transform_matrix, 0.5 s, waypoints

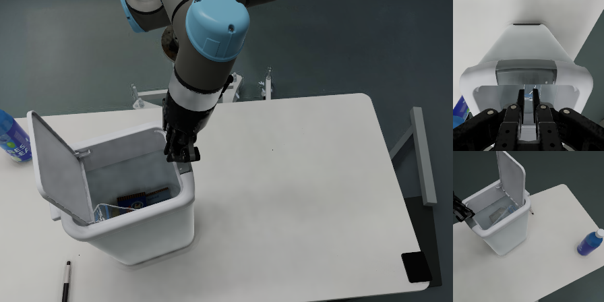R 585 235 355, 22 -23 -95, 75 66 1, 13. Camera 849 441 979, -43 -16 -89, -37 93 1
matrix: -0.626 0.749 0.216 0.585 0.713 0.662 -0.230 0.235 -0.316 0.010 -0.949 0.355; gripper: 0.013

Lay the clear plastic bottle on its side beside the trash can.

matrix: -0.653 0.751 0.098 0.643 0.748 0.660 -0.067 0.172 -0.115 0.029 -0.993 0.410; gripper: 0.072
